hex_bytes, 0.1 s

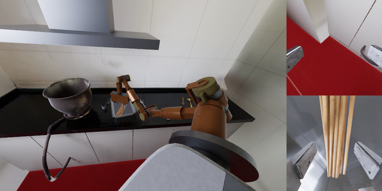R -161 639 673, 0 100 -1, 97 0 -23, 51. L -747 770 35, -54 65 53, 68 -3 73, 84. Base. Head -47 38. Camera 681, 4 59 81, 100 -7 0

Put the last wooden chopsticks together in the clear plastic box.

8047F7708807804800655800800800800800800009800800800800800
